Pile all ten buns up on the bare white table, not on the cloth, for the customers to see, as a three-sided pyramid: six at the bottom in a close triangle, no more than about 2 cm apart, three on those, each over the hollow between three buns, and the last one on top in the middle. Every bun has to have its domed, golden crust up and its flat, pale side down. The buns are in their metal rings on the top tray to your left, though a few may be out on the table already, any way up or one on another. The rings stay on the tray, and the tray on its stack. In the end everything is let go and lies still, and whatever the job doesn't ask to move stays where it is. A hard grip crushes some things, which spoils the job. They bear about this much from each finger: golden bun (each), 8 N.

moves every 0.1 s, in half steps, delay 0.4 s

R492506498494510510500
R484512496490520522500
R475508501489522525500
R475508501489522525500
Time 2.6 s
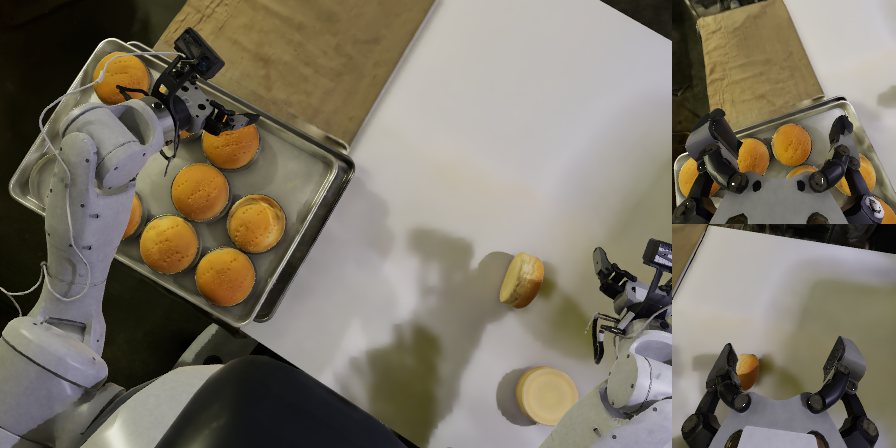C581 R622745274523558578595502470121e555734172 L461739342560558556568500427120e400732238

R476508503489522525500
R478508502488522526500e511492519
R476508503488522526500e519490512
R480510498487522524500
R480512498488522526491
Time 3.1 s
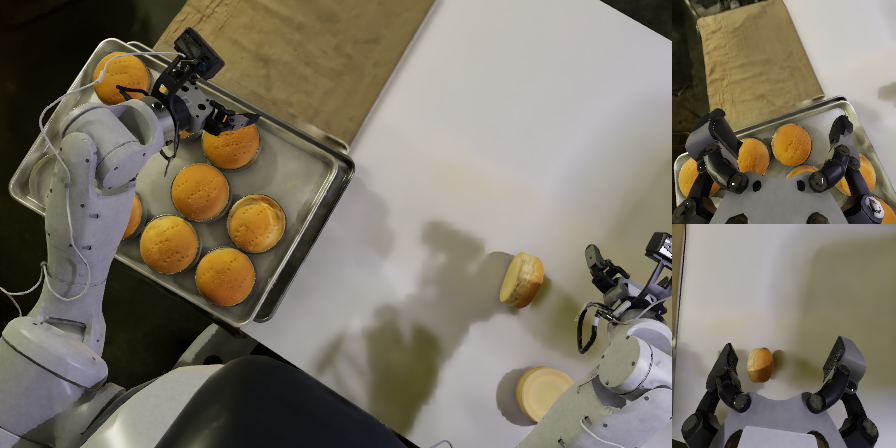C581 R618749272524571567586516452121e553734177 L461739342560558556568500427120e400732238

R477512500489522525491
R477512500489522525494e571470467
R481512495487522524500e590456456
R488514488483522522500
R484514493484520524500
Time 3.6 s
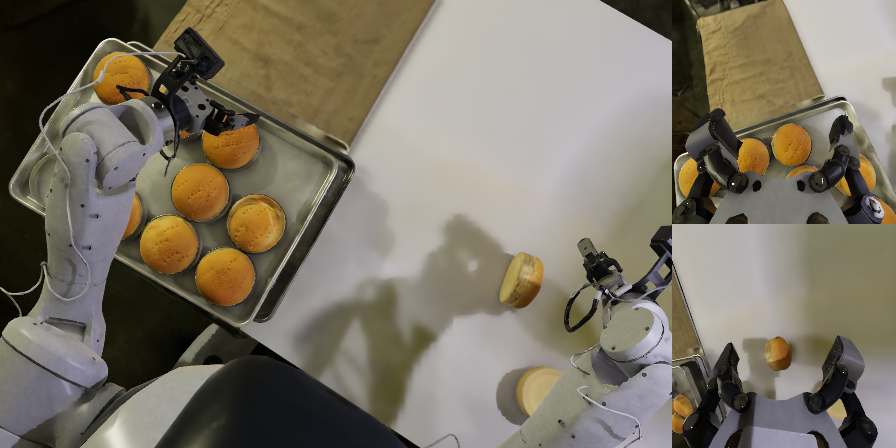C581 R611753271517584552565530431113e558731181 L461739342560558556568500427120e400732238

R483514494487522524500
R486512492486522523500
R483512494487522524500e537464503
R488516496492516526500
R495510499498506515500
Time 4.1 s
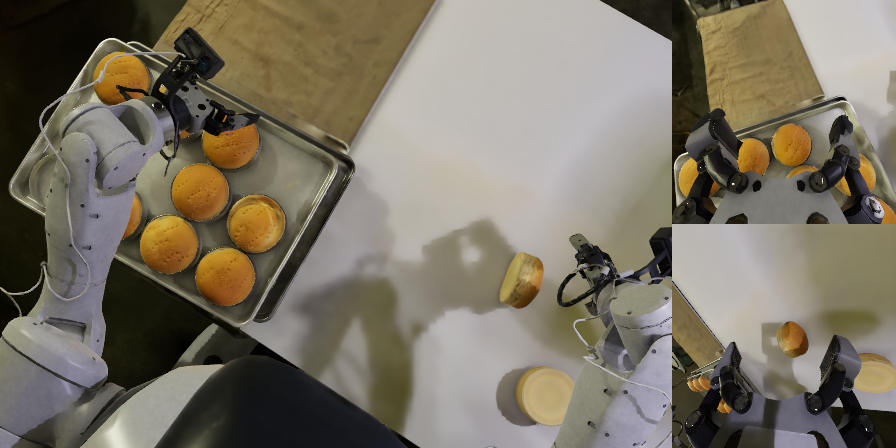C581 R605756270506591541543535417113e572723176 L461739342560558556568500427120e400732238

R501504497
hold
hold
hold
R494502501499498514500
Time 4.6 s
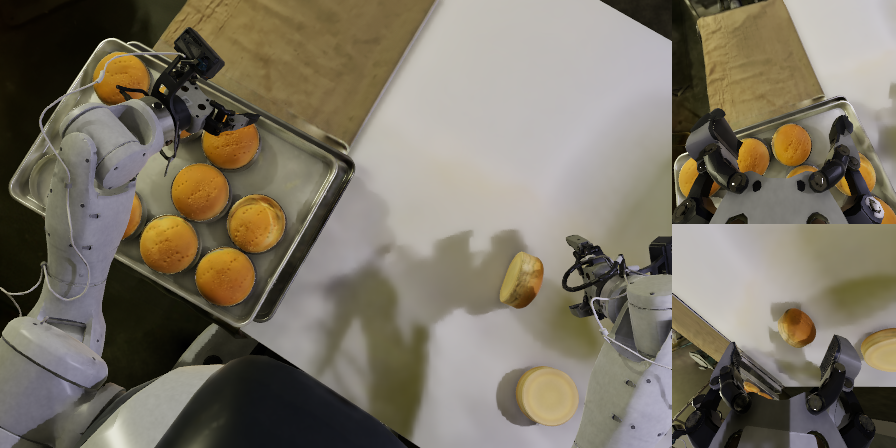C581 R602759269494594534526534410113e578717177 L461739342560558556568500427120e400732238

R489506504500496531500
R495508503497496534500
R495508503495496535500
R494508501492498533500
R493510500489502532500
R489510497484508528500
R488512496478512525500
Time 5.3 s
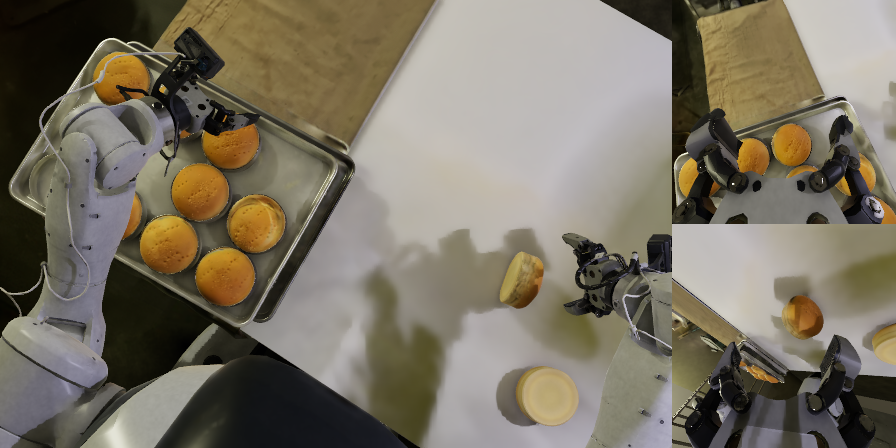C581 R598761270469589533520540410113e582711181 L461739342560558556568500427120e400732238

R487512494476518519500
R490512494476520514500
R487506498485514506500
R491506496483518499500e547380500
R493508488476526496500e548360502
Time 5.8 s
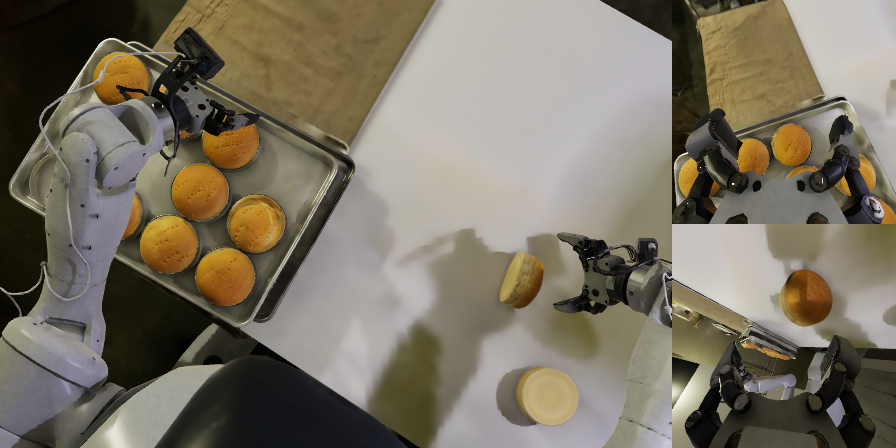C581 R595763269450583524502528404113e587701188 L461739342560558556568500427120e400732238

R498512478476526496500e536378502
R506522464470534497500e528380504
R512524458467540496500e520390507
R513522460467538496500e512406509
R511520461469538495500e507420508
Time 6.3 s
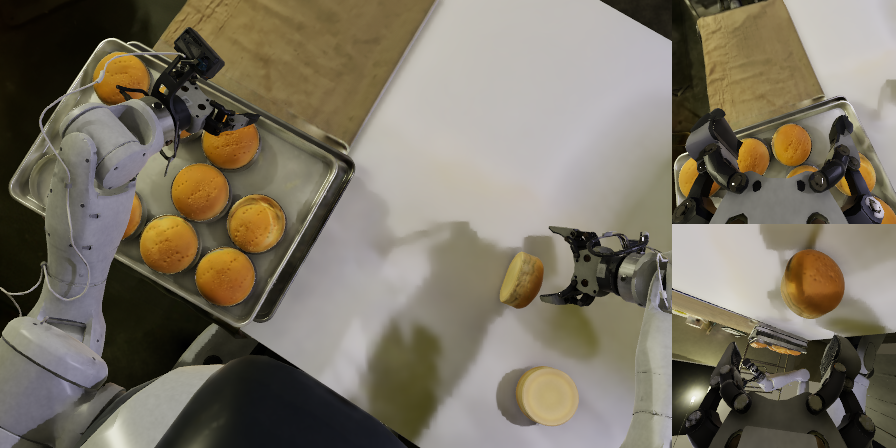C581 R588763273446581522493522403113e591689190 L461739342560558556568500427120e400732238

R505516469474534495500e503438505
R498510478479526496500
R497504490491510496500
hold
hold
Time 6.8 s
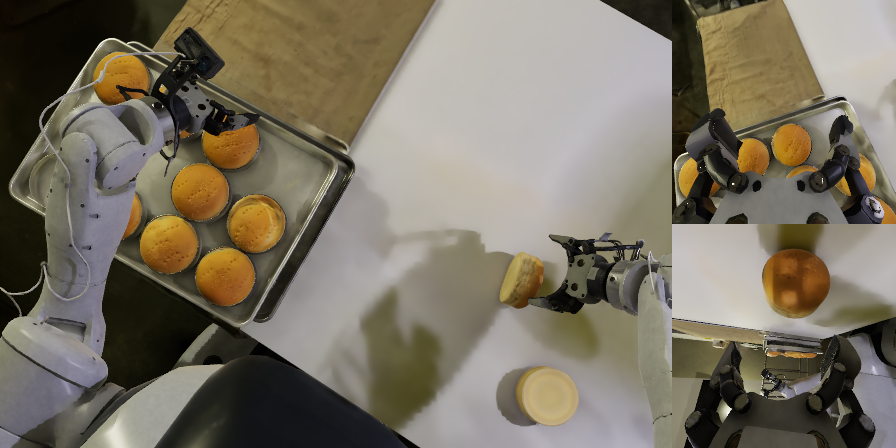C581 R588766268452586520466504406113e593674192 L461739342560558556568500427120e400732238

hold
hold
R500524500
R499548498
R494562494
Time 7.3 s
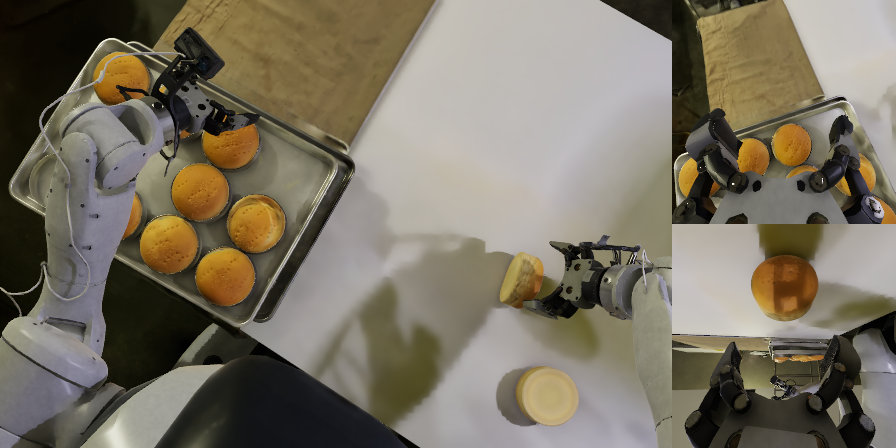C581 R588767266454587519462500407113e593671193 L461739342560558556568500427120e400732238

R493564492498498501500e483526534
R494558494e481524535
R498552492
R498540497
R496534498
R497528499
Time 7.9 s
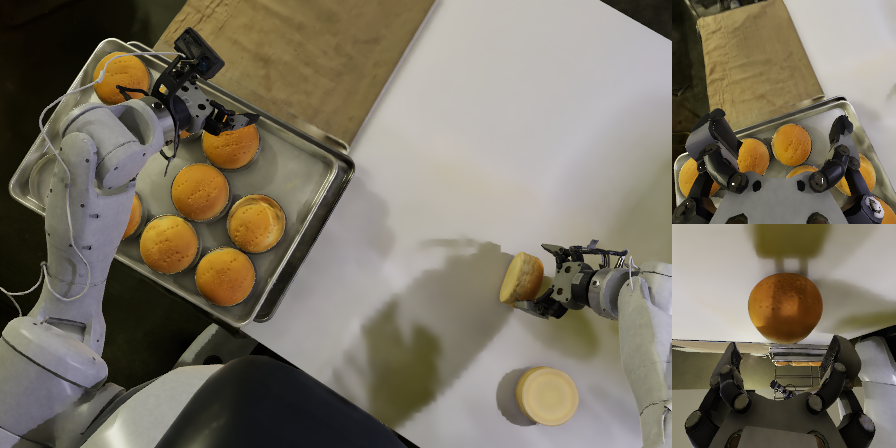C581 R587779266454587519463501407113e591676197 L461739342560558556568500427120e400732238

R496524498
R497520499e487506522
R497516499e487504522
R502516499499496498495
R501514502500498500495
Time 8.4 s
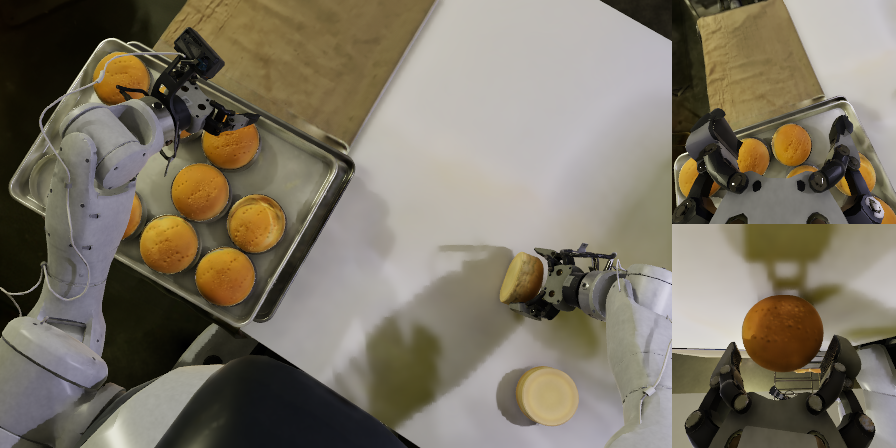C581 R587787266454587519463501407113e589681200 L461739342560558556568500427120e400732238

R497514499499498498495
R498508497499500498495
R497504499500500500495
R498500501501500502495
R500500500500500500495
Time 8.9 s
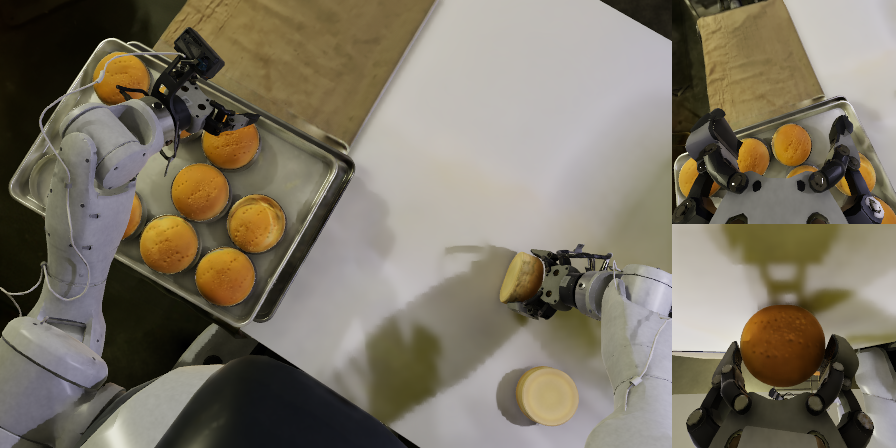C581 R587790266454587519463501407108e587683203 L461739342560558556568500427120e400732238

R500502500500500500495
R498502501500500500495
R498500501500500500495
R498500501500500500495
R498500501500500500495
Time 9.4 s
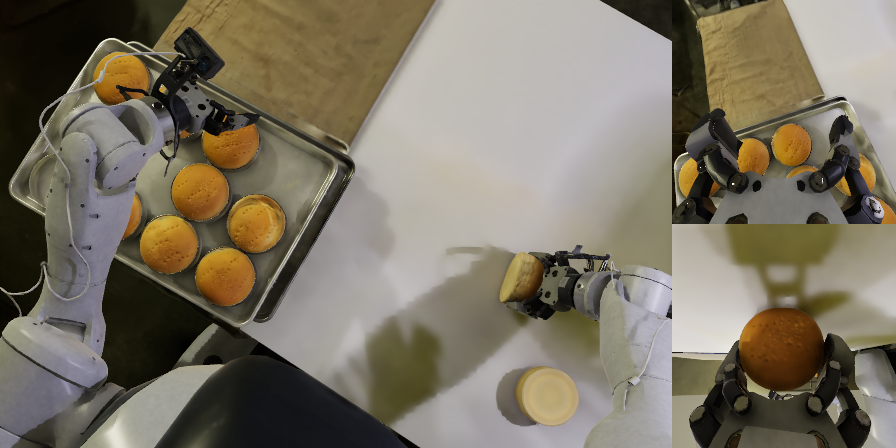C581 R587790265454587518463500407100e587683203 L461739342560558556568500427120e400732238

R498500501500500500495
R500500500500500500495
R500500500500500500495
R500500500500500500495
R500500500500500500495
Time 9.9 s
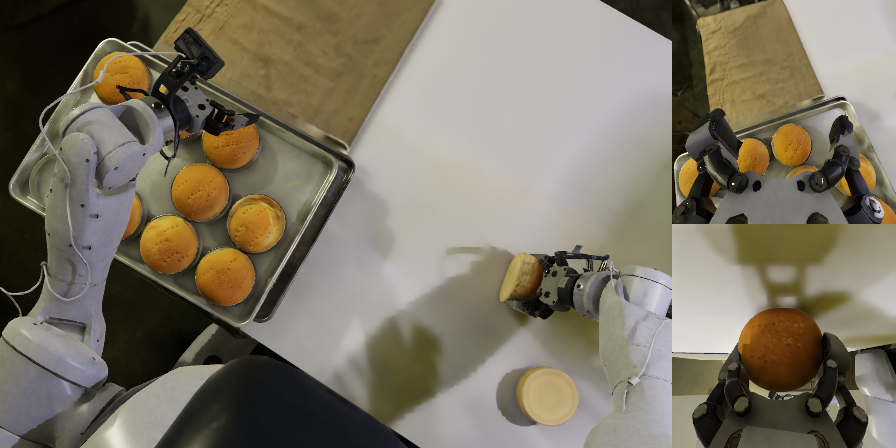C581 R587791265454587518463500407093e587683203 L461739342560558556568500427120e400732238

R500500500500500500495
R500500500500500500509
hold
hold
hold
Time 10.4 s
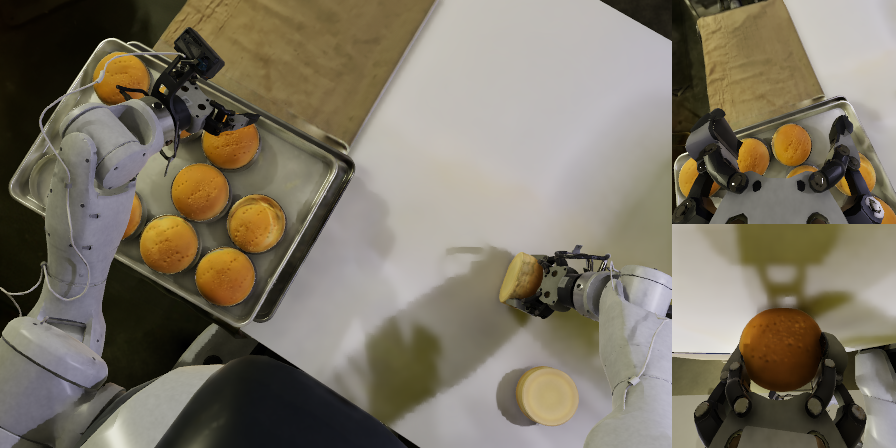C581 R587791266454587519463500407088e587683203 L461739342560558556568500427120e400732238

R498486501500498500507
R497472499
R495462496506492490500
R489458490511484479500
R476468491512480477500
R473484490512478474500
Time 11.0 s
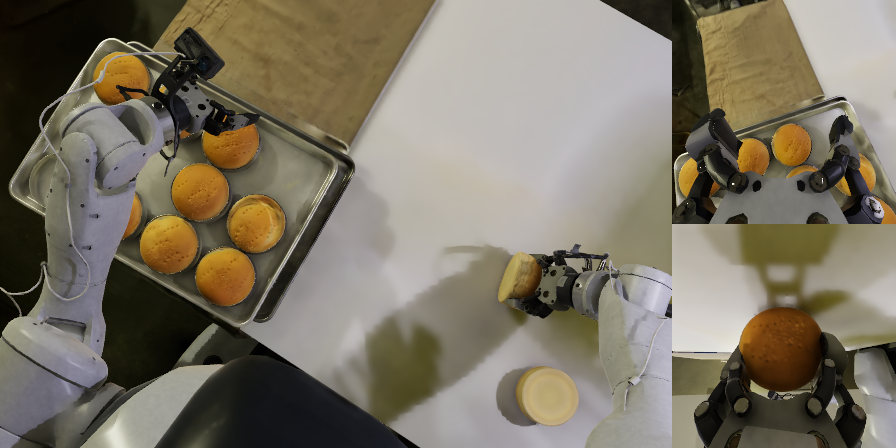C581 R586789266454587518464500407089e587681203 L461739342560558556568500427120e400732238

R473494486512478474500
R472494484513478476500
R475496485513478476500
R473496486512478474500
R473498486512478474500
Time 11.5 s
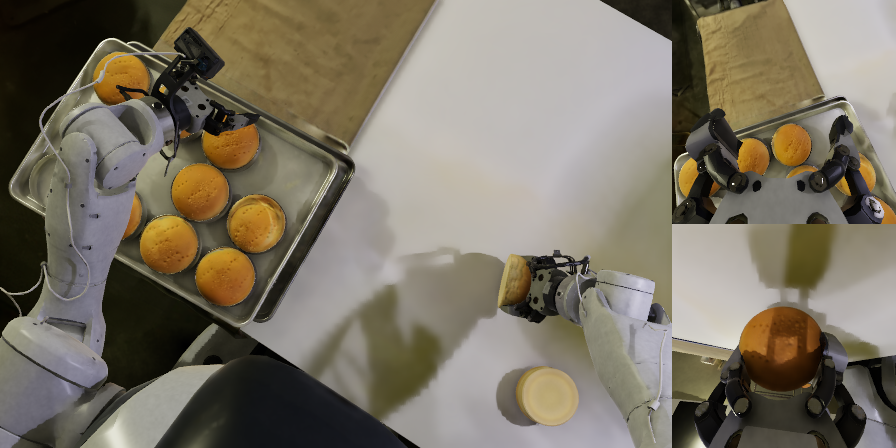C581 R582784264470593521481515403089e592669196 L461739342560558556568500427120e400732238

R471498487512476474500
R475498485511478475500
R473498486511478475500
R471500487512476474500
R468500486512476474500
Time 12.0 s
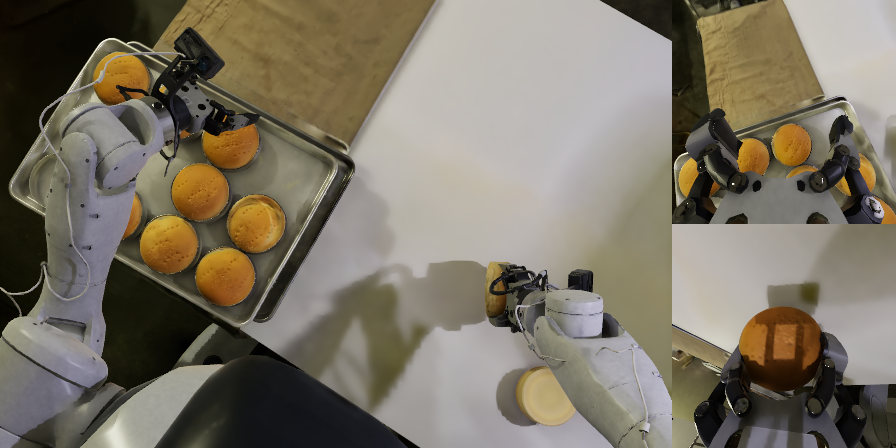C581 R576783261488595528506529404089e593663193 L461739342560558556568500427120e400732238

R470502485512478474500
R471502487512478474500
R469506483511476475500
R469508483511476475500
R469510483511478475500e492526519
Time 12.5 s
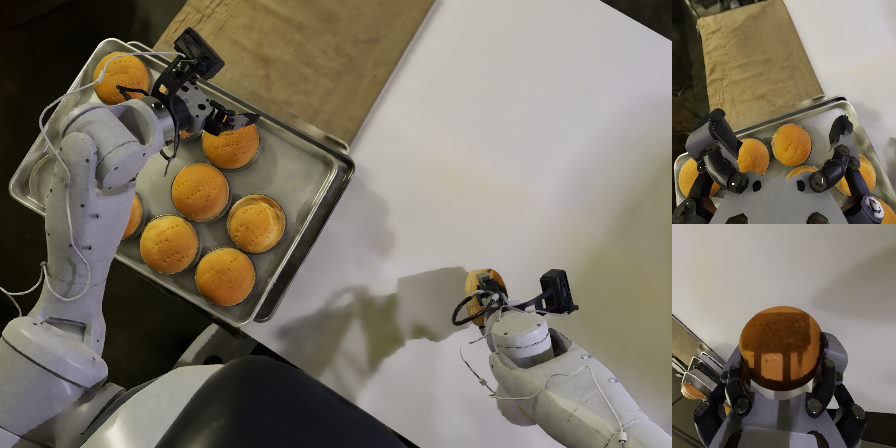C581 R570783259505592539533535412089e592661194 L461739342560558556568500427120e400732238

R468510482511478475500e492532521
R468512482511476475500
R468512482511476475500
R468512482510478473500
R468512482510478473500
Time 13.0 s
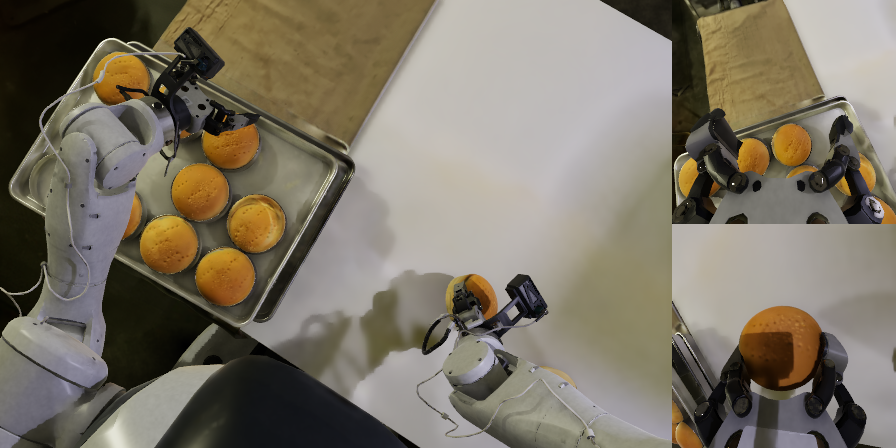C581 R564783257518584552558533426089e590665200 L461739342560558556568500427120e400732238

R466514483511476475500
R470514481511476475500
R471514482510476473500
R472512484511478472500e483560503
R470514485512478474500e489566493
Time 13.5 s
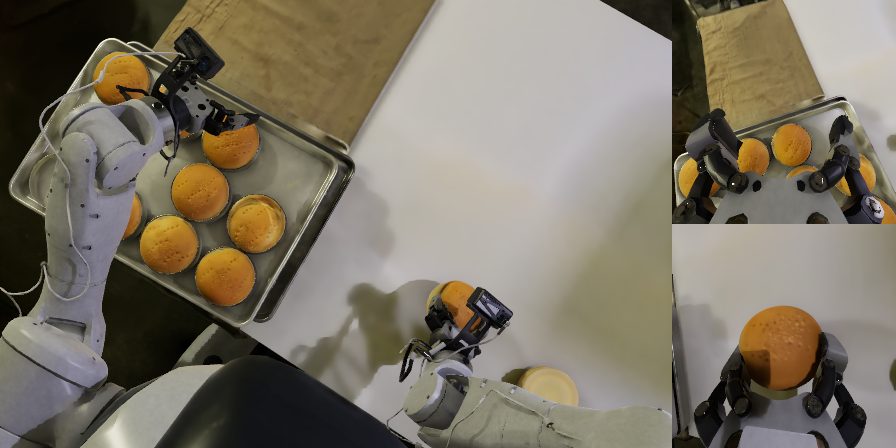C581 R556785254526570567580523445089e585675208 L461739342560558556568500427120e400732238

R474516483512480477500
R484512489505488485500
R489516493502492492500e504532479
R495514499504494491500e509534469
R500518493503498493500
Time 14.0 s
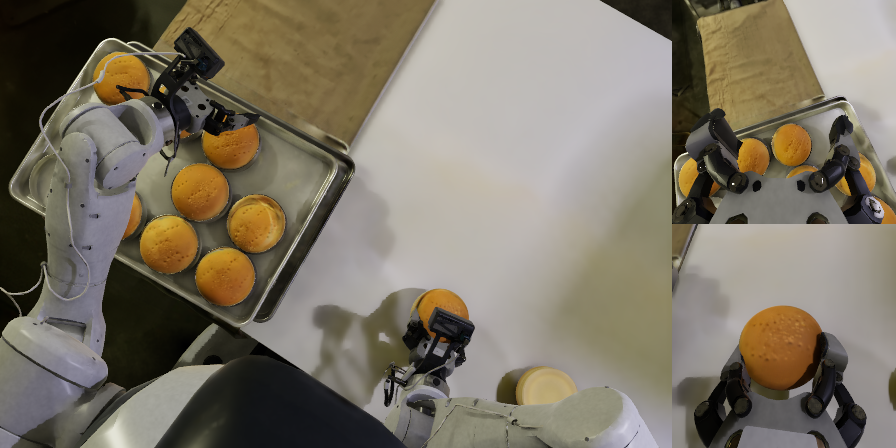C581 R549787251526555580593507465089e580688210 L461739342560558556568500427120e400732238

R497516495503496493500
R498512497501496495500e509522472
R496512498e512524465
R505514497502500499500
R502512499
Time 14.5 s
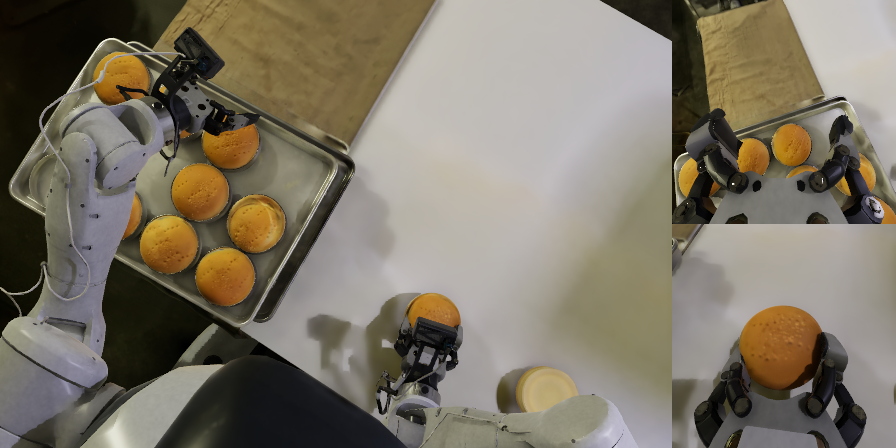C581 R547790249526551582595501470089e580696207 L461739342560558556568500427120e400732238

R502508499501500497515
R499502498499500498515e505508485
R500500500500500500511e507506484
R503502498
hold
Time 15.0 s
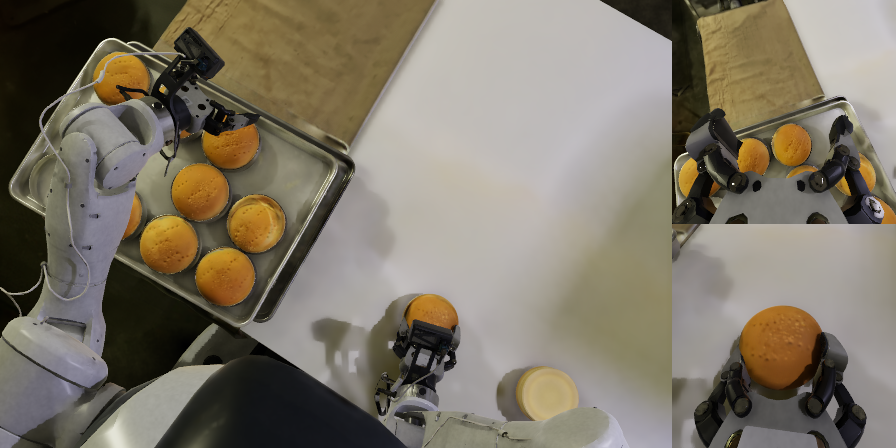C581 R546793249525550583596500472093e580699203 L461739342560558556568500427120e400732238

hold
hold
hold
hold
hold
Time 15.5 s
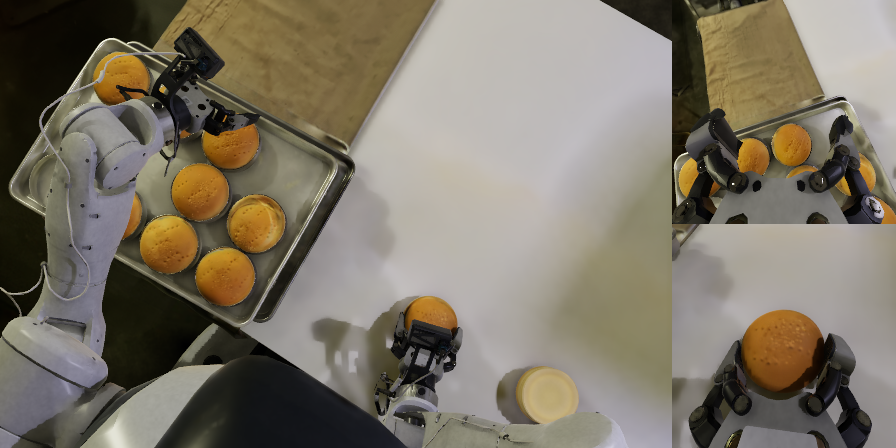C581 R546793249525550583596500472103e581700201 L461739342560558556568500427120e400732238

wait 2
R503472498
R507442496
R522436489498500501508e543452463
R537446480498500501508e546448449
R554464470496502500506
R557478466494502501500
